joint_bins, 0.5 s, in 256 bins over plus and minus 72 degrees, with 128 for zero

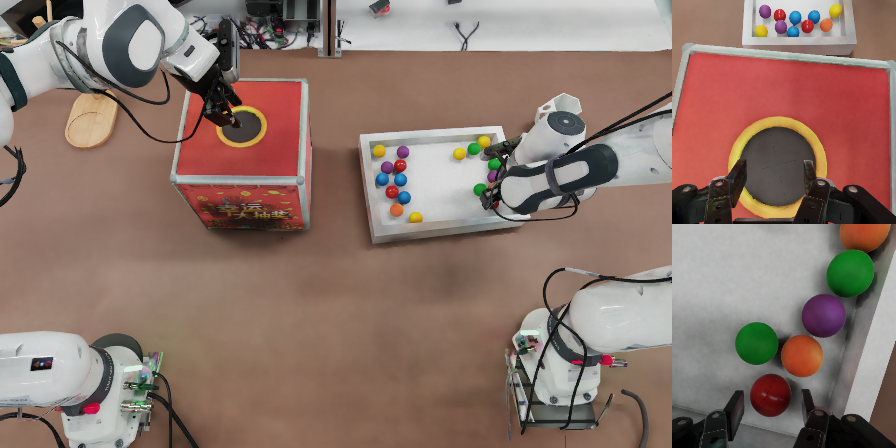R joints 0 0 9 -163 0 163 -8, 358 -470 53, -1 1 -100, 29 -96 -1, 51. L joints -1 0 -30 -115 -20 125 69, 486 176 330, 1 -35 -94, -100 -2 0, 51. Camera -73 23 1027, 38 -5 -92, -9 -100 2

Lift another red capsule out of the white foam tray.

128 128 128 128 129 127 127 152 128 128 128 128 128 128 128 156
